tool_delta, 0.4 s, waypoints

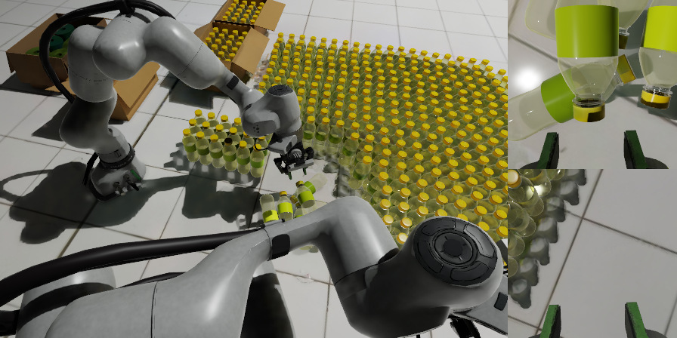R 355 568 117, 47 88 6, 16 -2 -99, 52. L 158 832 589, 25 95 -18, -95 20 -25, 52. Camera 953, 0 81 59, 100 0 0

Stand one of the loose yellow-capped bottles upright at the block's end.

R500500500500500500501 L508497562502503503501
